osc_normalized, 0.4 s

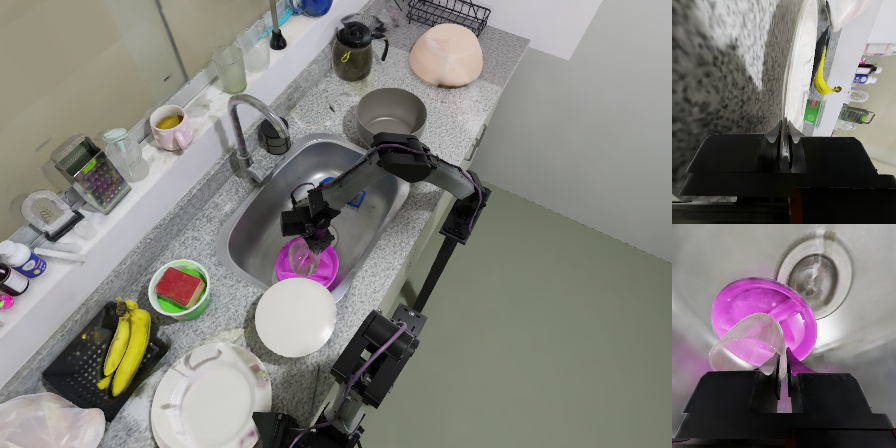R 332 74 75, 24 -10 -97, -50 -86 -4, 6. L 186 542 184, 86 34 -37, 37 5 93, 6. Camera -17 549 1223, 26 -44 -86, -86 -52 0

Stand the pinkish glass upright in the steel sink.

[0.003, -0.036, 0.253, 0.008, -0.006, -0.043, 1.00, 0.009, 0.002, -0.004, -0.007, 0.000, 0.001, 0.54]
